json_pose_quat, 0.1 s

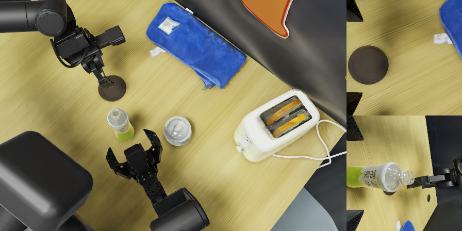R 281 66 154, 29 82 -50, 94 -33 0, 108. L 403 284 97, 21 -10 -97, -44 -90 -1, 108. Camera 161 -218 1197, 23 21 -95, 66 -75 0
{"right": {"position": [0.281, 0.066, 0.154], "rotation": [0.289, -0.707, -0.500, -0.408], "gripper": 0.108}, "left": {"position": [0.403, 0.284, 0.097], "rotation": [0.023, 0.967, -0.224, 0.115], "gripper": 0.108}}

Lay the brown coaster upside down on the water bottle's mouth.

{"left": {"position": [0.398, 0.274, 0.068], "rotation": [0.015, 0.972, -0.225, 0.068]}}
